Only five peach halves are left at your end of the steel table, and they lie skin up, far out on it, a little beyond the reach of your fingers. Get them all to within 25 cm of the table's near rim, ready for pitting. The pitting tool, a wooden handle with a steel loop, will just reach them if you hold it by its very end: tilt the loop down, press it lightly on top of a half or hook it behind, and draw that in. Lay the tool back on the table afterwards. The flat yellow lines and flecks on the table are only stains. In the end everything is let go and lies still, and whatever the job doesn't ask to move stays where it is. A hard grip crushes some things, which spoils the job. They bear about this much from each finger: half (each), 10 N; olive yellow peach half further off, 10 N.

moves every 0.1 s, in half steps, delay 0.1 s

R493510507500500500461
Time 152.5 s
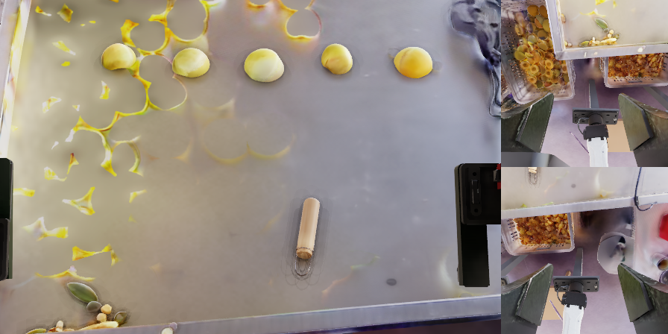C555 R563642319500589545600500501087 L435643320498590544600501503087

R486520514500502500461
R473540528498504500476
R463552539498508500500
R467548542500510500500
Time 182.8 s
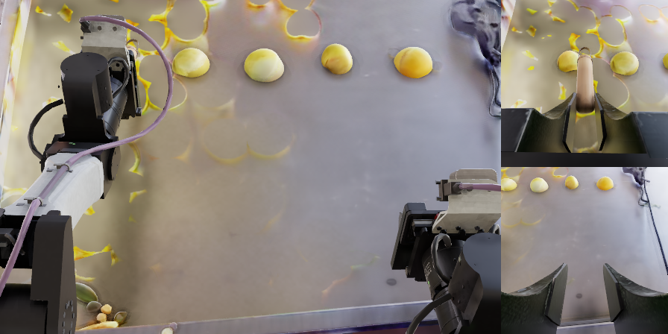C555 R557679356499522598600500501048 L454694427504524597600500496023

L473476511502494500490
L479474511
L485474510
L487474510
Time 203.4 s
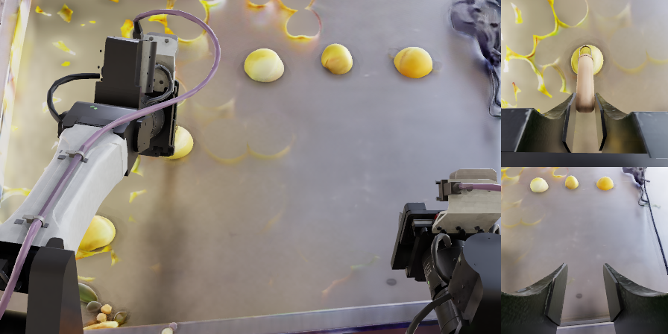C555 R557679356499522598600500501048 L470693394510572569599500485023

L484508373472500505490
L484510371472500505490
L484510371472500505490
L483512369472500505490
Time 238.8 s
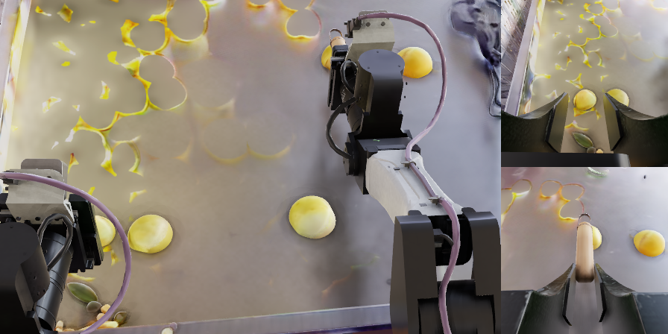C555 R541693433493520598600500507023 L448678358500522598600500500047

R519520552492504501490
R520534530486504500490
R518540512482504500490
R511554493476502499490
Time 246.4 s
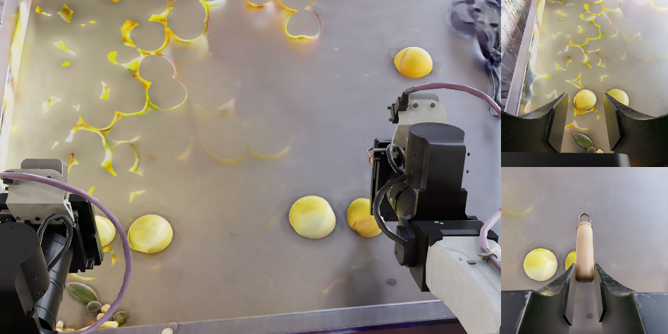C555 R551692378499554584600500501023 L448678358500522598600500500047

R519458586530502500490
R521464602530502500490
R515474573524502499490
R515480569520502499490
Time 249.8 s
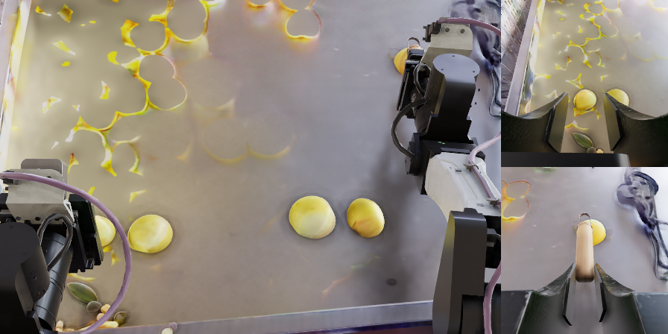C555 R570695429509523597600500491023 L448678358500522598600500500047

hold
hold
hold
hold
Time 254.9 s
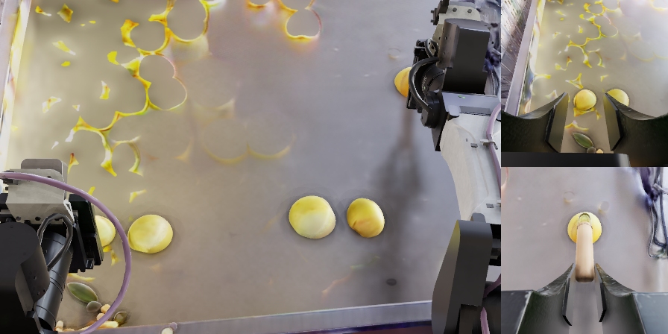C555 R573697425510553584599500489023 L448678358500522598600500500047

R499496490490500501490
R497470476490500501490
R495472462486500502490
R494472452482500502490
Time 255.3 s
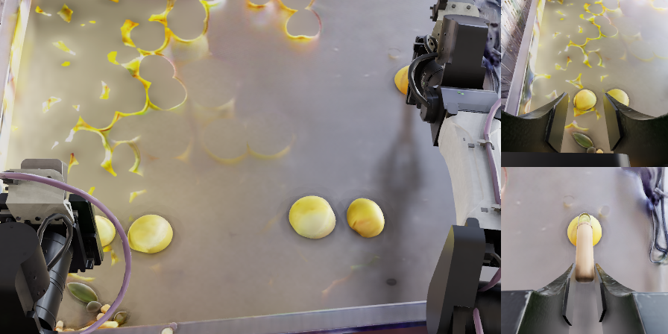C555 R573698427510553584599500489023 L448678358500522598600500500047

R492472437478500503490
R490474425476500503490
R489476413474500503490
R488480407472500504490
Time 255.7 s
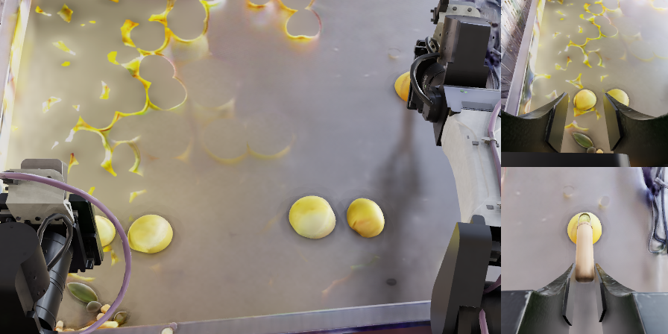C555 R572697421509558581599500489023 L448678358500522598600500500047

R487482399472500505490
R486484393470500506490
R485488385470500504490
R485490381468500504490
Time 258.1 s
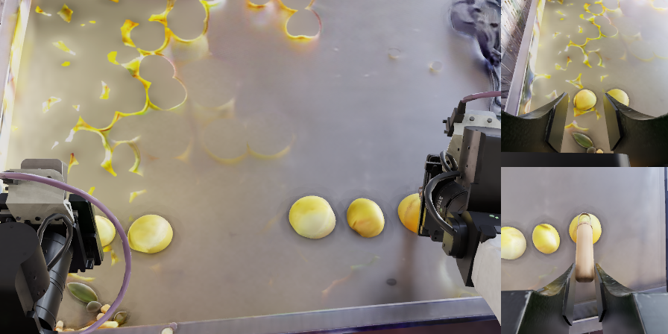C555 R566690365509565576599499489023 L448678358500522598600500500047

R436446552548496498490
R423464548538494501490
R421478548529496502490
R449496531516500502490
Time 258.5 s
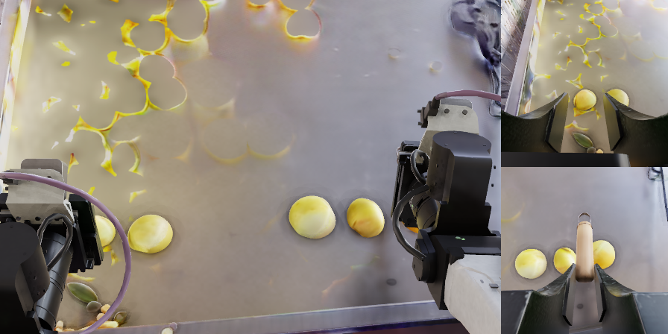C555 R554684374506547588600500494023 L448678358500522598600500500047

R449512525510500503490
R443504527512500502490
R426498536517498504490
R439496528512498502490
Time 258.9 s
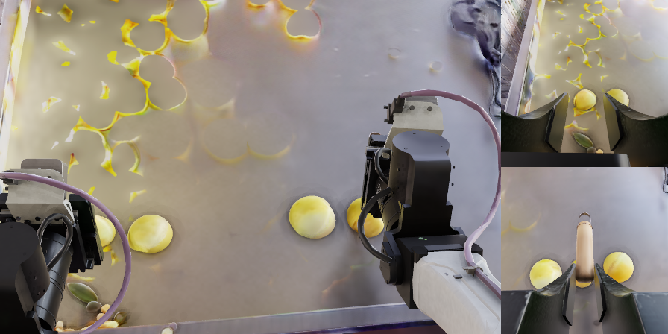C555 R547687377504544590600500495023 L448678358500522598600500500047

R440486532515498504490
R441476542519500504490
R426472552523498503490
R437474540519498504490
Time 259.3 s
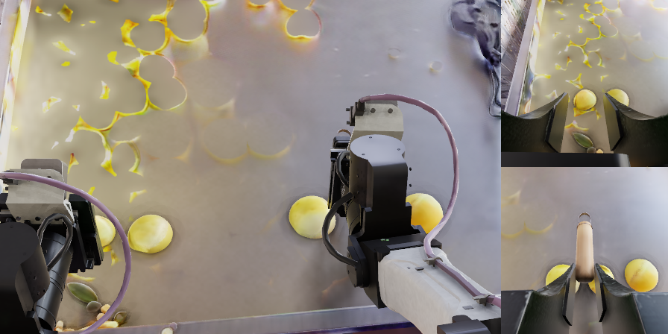C555 R535691382501540592600499499023 L448678358500522598600500500047

R436476538519498504490
R437474540519500506490
R426474550521498505490
R436476536517498506490
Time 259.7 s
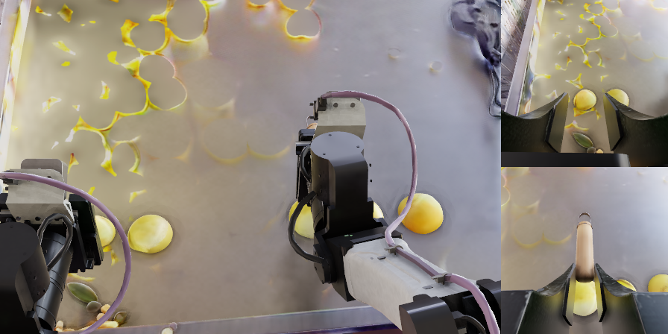C555 R524692388498534594600500502023 L448678358500522598600500500047

R436478536517498504490
R436476538519498504490
R423478548521496505490
R436480534517496504490
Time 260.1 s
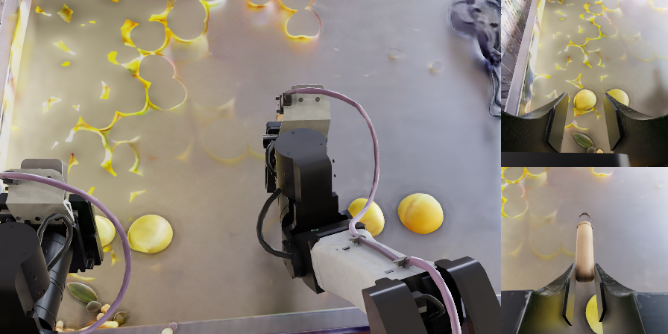C555 R514692393495528596600500505023 L448678358500522598600500500047

R438480532515496504490
R445476531514498502490
R444476535516498502490
R447482527514498502490
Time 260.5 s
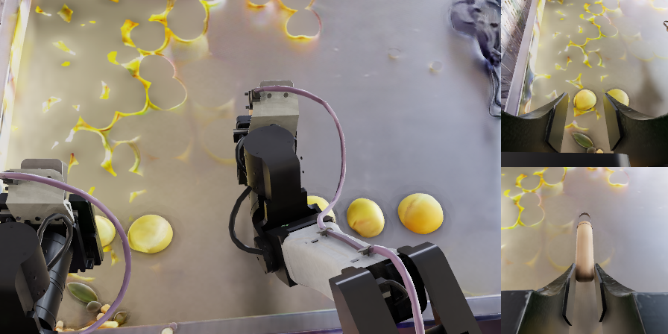C555 R505692398493523597600501507023 L448678358500522598600500500047

R454484520510498501490
R470482516508498501490
R474478515508500501490
R478480515508500499490
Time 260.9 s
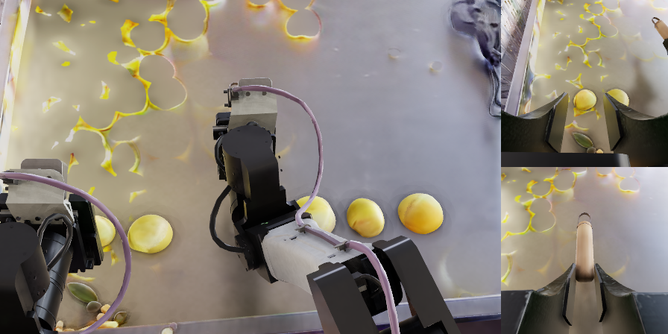C555 R500693400491520598600501509023 L448678358500522598600500500047

R473484513508498499490
R471488512508498499490
R473488509508498499490
R473486511508498499490
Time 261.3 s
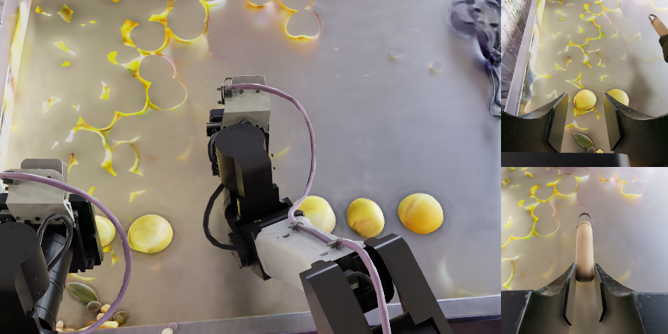C555 R498693402491518598600502509023 L448678358500522598600500500047

R479482509506498497490
R483480508506498497490
R489482505
R490486503
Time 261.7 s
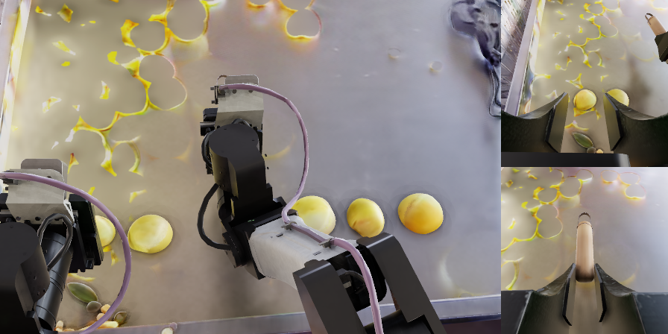C555 R496693403490517598600502509023 L448678358500522598600500500047

R490486503
R490486503
R490488503
R494494501
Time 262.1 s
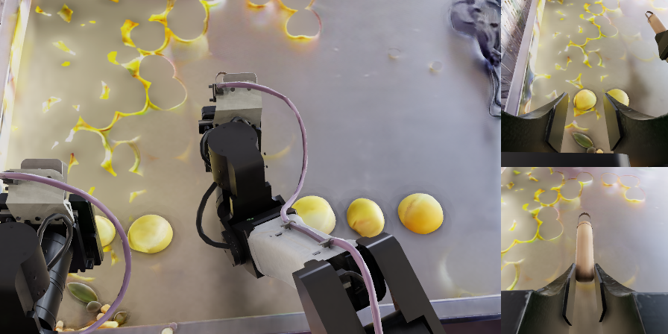C555 R495691403490515598600501510023 L448678358500522598600500500047

hold
hold
hold
hold
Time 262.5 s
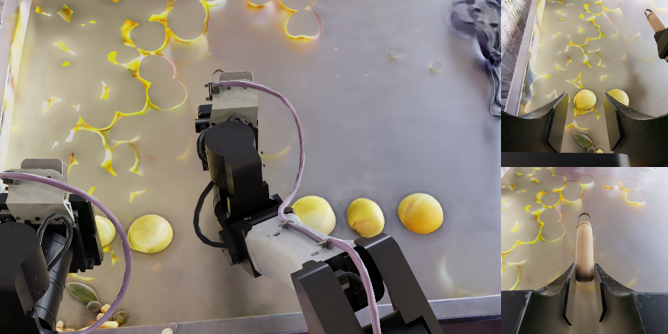C555 R494691403490515598599500510023 L448678358500522598600500500047

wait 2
R500518500
R500534500502500502490
R502558500
R501570496502500502490
R503568494
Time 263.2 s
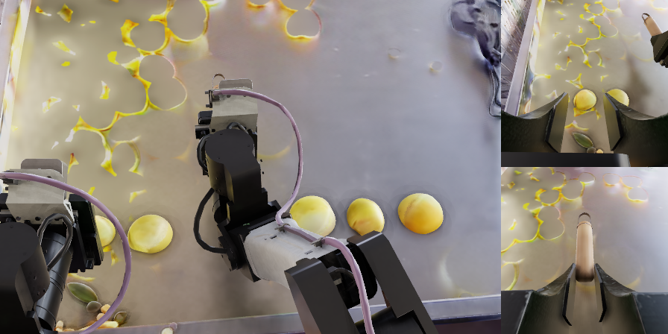C555 R494697404490514599599501510023 L448678358500522598600500500047

R505558491502500500490
R505548491
R505538491
R505536489
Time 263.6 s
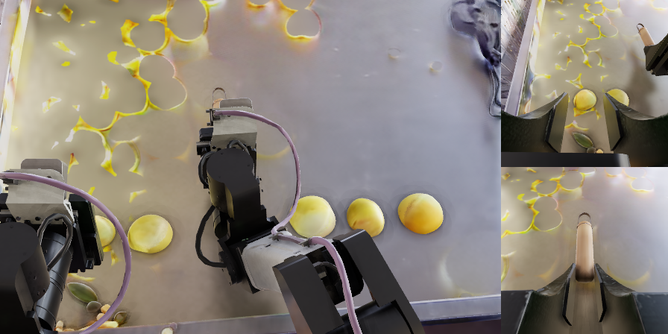C555 R494704404490512599599501510023 L448678358500522598600500500047

R505528489
R505530489
R504534487
R504538487
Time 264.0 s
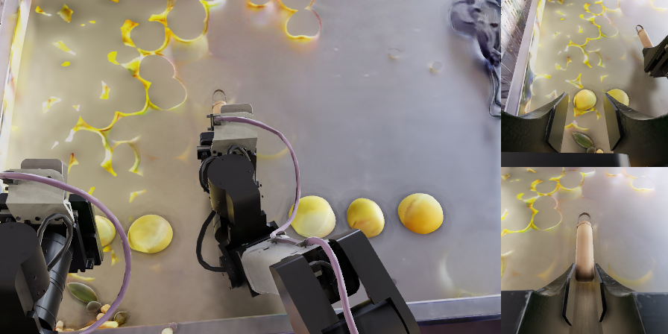C555 R494706404490511599599502510023 L448678358500522598600500500047

R504542487
R504538487
R504530487
R505522489
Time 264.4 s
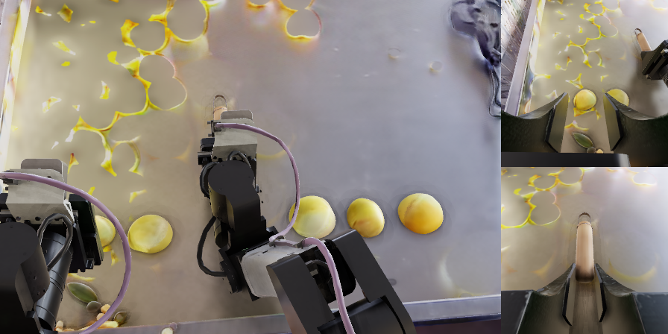C555 R494709404490511599599501510023 L448678358500522598600500500047

R505518489
R505518489
R505520489
R503518490
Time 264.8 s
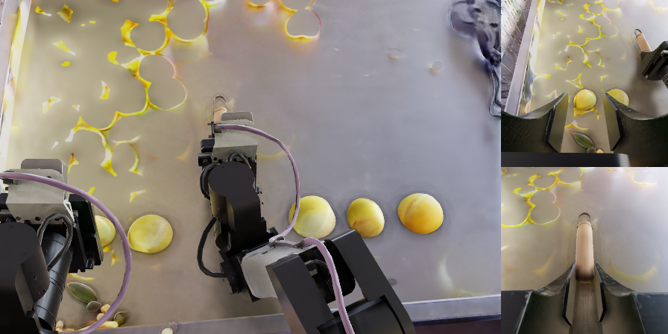C555 R494709404490511599599501510023 L448678358500522598600500500047

R503514492
R501506496
hold
hold
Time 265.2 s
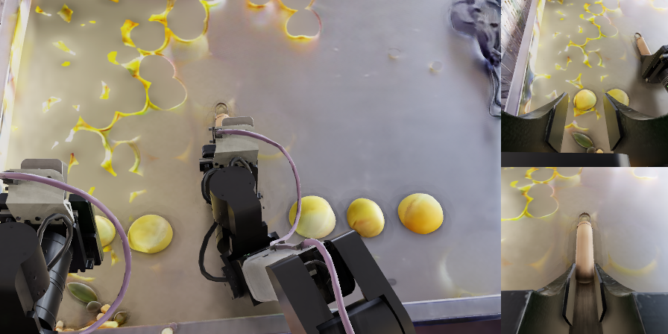C555 R495711403490513599600501510023 L448678358500522598600500500047

hold
R500500500500500500525
R498500500500500500525
R498500500500500500523
hold
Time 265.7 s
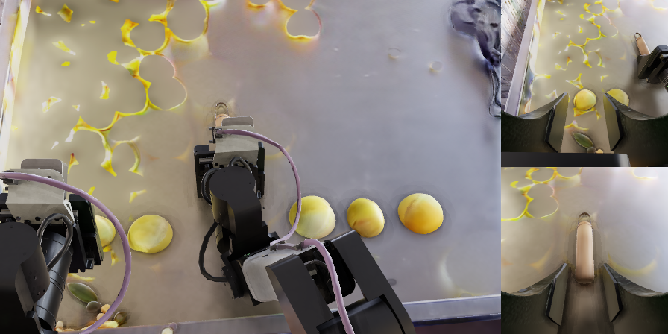C555 R495711403490513599600501510047 L448678358500522598600500500047

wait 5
R500484502502500502500
R499468504504500501500
R499428506508500503500
R499388506511500505500
R501348490511500505500
R501356490509500505500
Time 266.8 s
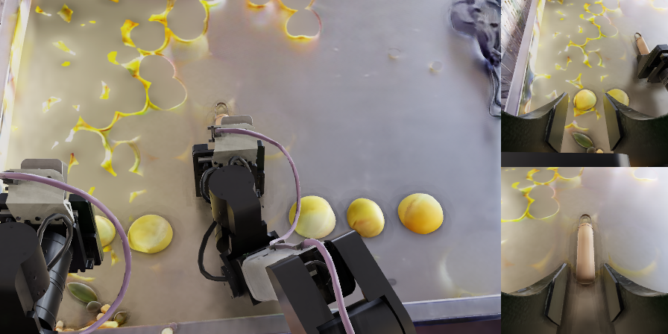C555 R494706403490512599599501510048 L448678358500522598600500500047

R503344475509500505500
R507374443
R513400408
R513416408
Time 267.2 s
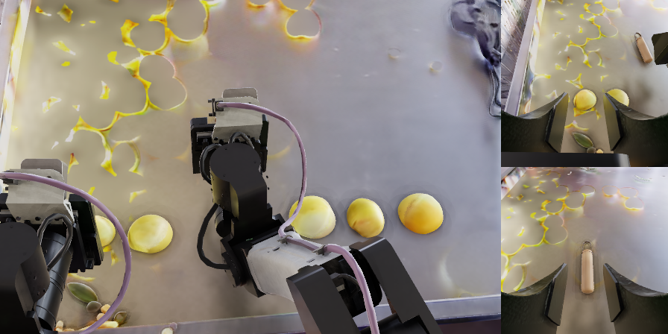C555 R495689398489507599599502511048 L448678358500522598600500500047

R511418424498502502500
R511438456
R513464476
R513480488
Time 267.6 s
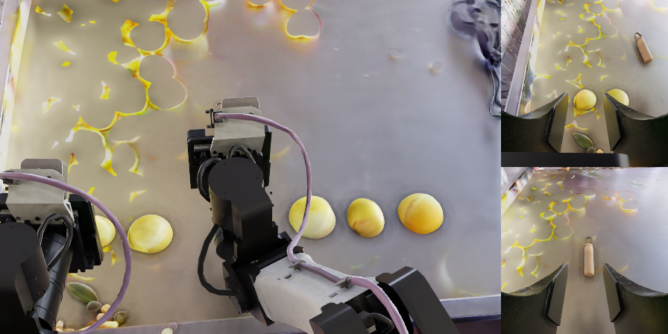C555 R495679387489507599599502511048 L448678358500522598600500500047

R511486491
R509480493
R507478493
R507476493
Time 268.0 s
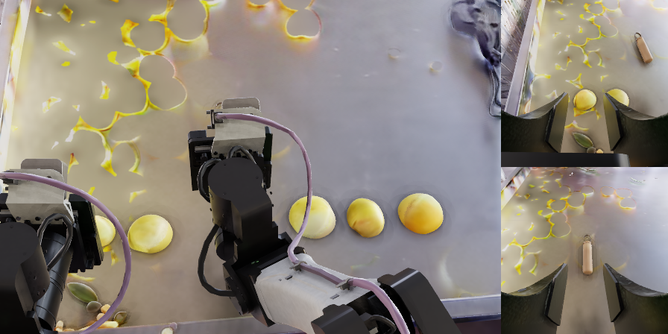C555 R495680386490509599599501510048 L448678358500522598600500500047

R505478495
R504486499
R502500500
R502506502
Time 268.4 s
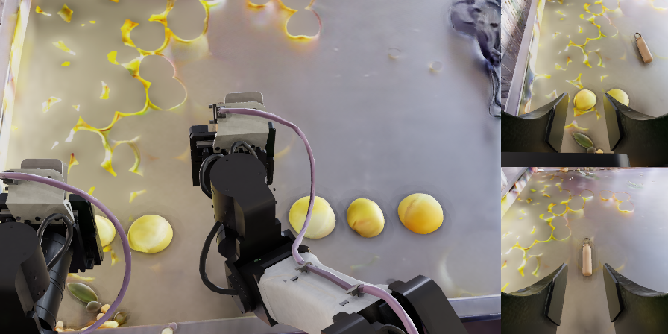C555 R496677386490508599599502510048 L448678358500522598600500500047

R500504502
R500504502
hold
hold
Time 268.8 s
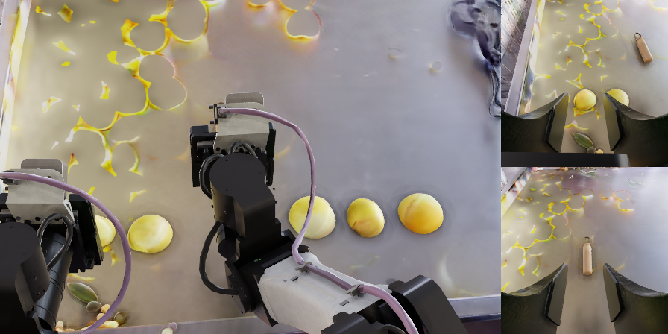C555 R496677386490508599599503510048 L448678358500522598600500500047

hold
hold
hold
hold
